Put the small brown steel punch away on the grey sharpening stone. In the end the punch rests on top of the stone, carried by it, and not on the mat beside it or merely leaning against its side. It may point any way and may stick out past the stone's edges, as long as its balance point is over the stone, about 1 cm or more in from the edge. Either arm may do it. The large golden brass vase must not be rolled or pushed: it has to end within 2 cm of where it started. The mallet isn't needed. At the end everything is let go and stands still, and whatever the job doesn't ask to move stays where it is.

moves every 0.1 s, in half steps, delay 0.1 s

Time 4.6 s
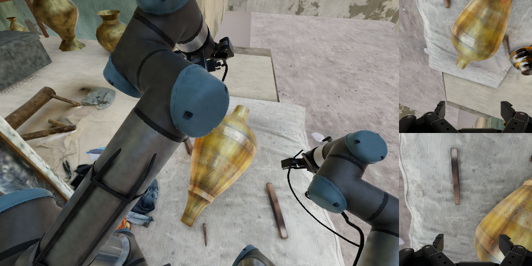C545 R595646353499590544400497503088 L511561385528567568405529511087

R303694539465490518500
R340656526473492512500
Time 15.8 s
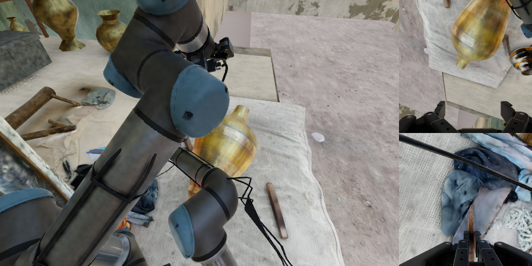C545 R427731390500600500403500476011 L511561385528567568405529511087

R498506498
R500504498
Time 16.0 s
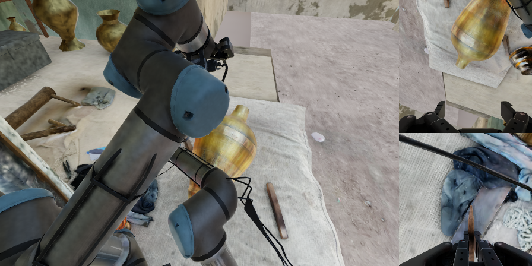C545 R427732390500600500403500476011 L511561385528567568405529511087

hold
hold
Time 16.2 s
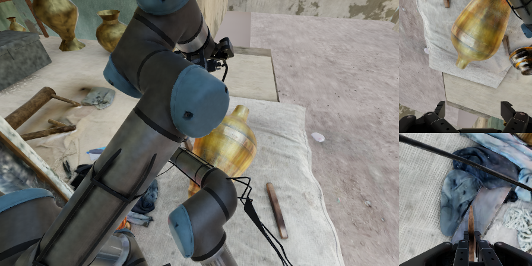C545 R426732390500600500403500476011 L511561385528567568405529511087

hold
R500510500
R500520500
R500528500
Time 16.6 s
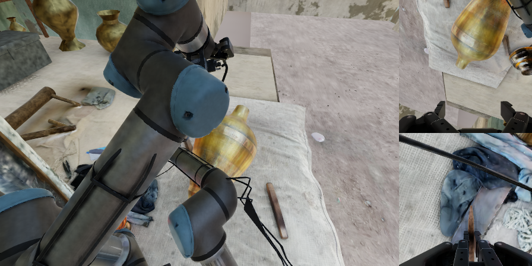C545 R426732390500600500403500476011 L511561385528567568405529511087

R500534500
R500532500
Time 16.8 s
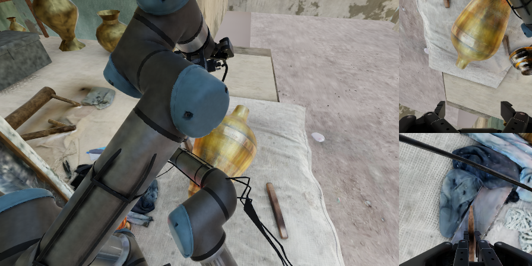C545 R426734390500600499403500476011 L511561385528567568405529511087

R500528500
R500522500
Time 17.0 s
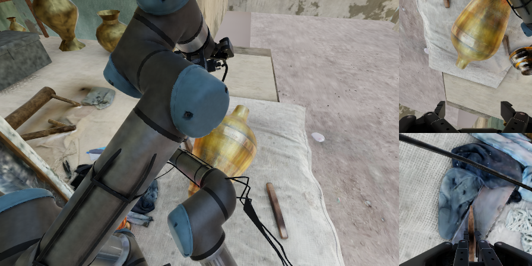C545 R426736390500600499403500476011 L511561385528567568405529511087

R500516500
R500510500502500500515
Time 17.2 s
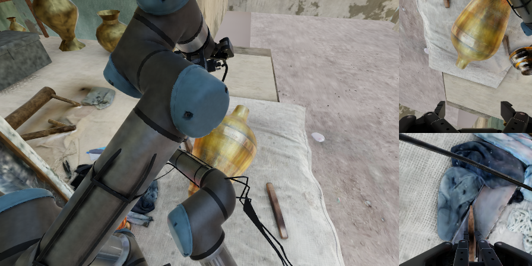C545 R426737390500600499403500476011 L511561385528567568405529511087

R500506500502500500515
R502504498500500500515
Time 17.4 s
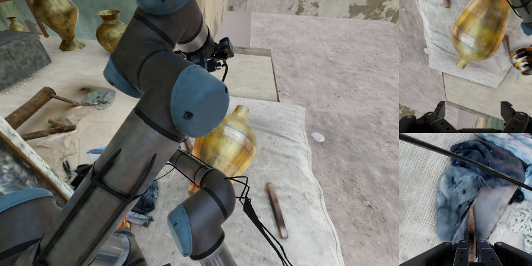C545 R426738390500600500403500476011 L511561385528567568405529511087

R502504498500500498515
R502502498500500498514
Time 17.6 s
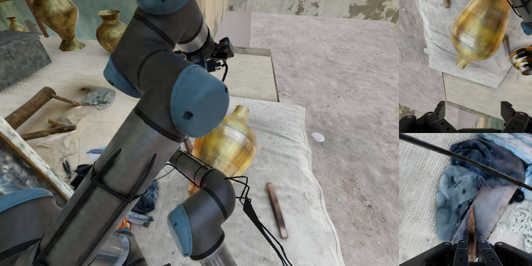C545 R426738390500600500403500476012 L511561385528567568405529511087

R500500500500500500500
hold
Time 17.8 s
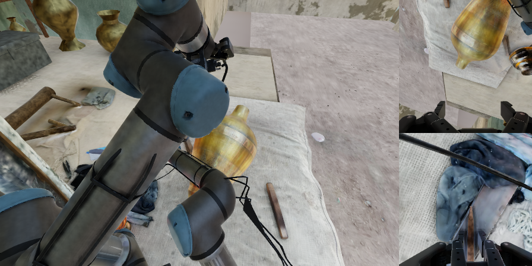C545 R426738390500600500403500476026 L511561385528567568405529511087

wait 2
R500478500500500500526
R500456500500500500526
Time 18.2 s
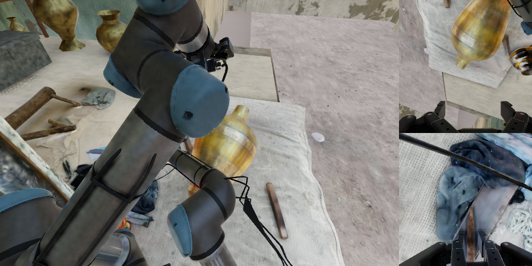C545 R426738390500600500403500476026 L511561385528567568405529511087

R500414500500500500526
R498372502502500500526
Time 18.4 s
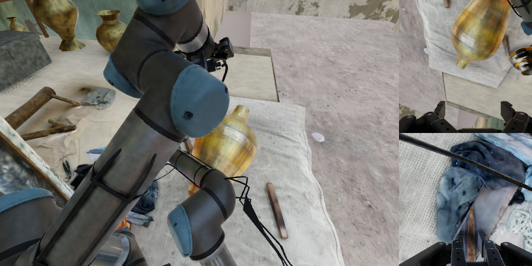C545 R426737390500600499403500476030 L511561385528567568405529511087

R498386502502500502518
R500414502
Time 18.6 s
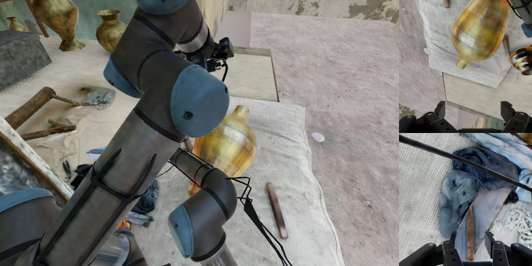C545 R426731390500600499403500476050 L511561385528567568405529511087

R500446502
R500468502
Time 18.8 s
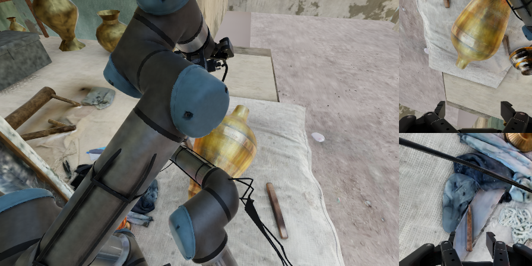C545 R426726390500600500403500476052 L511561385528567568405529511087

R500480502
R500486502
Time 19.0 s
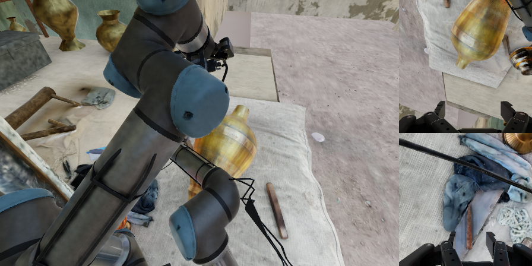C545 R426724390500600500403500476052 L511561385528567568405529511087

R500490502
R500494502
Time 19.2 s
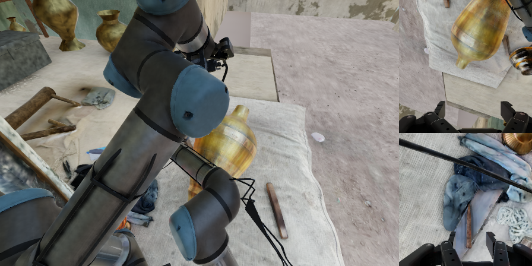C545 R426723390499600500403499476052 L511561385528567568405529511087

hold
hold
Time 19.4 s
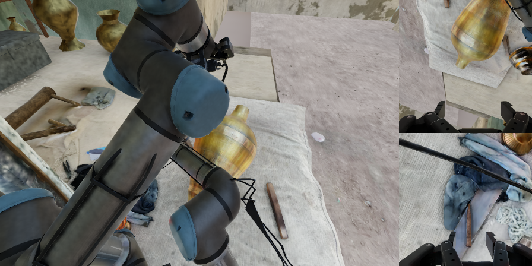C545 R426722390499600500403499476052 L511561385528567568405529511087

hold
hold
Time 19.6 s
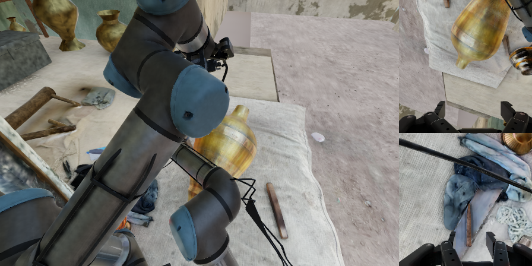C545 R426722390499600500403499476052 L511561385528567568405529511087

hold
hold
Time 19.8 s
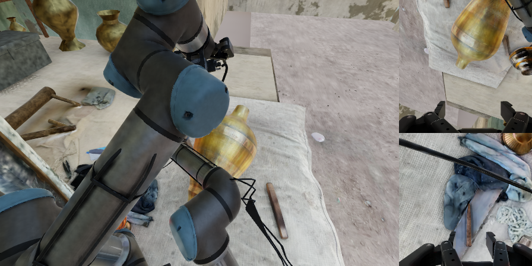C545 R426722390499600500403499476052 L511561385528567568405529511087

hold
hold
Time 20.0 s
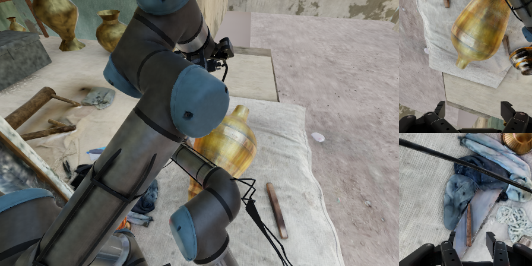C545 R426722390499600500403499476052 L511561385528567568405529511087

hold
hold
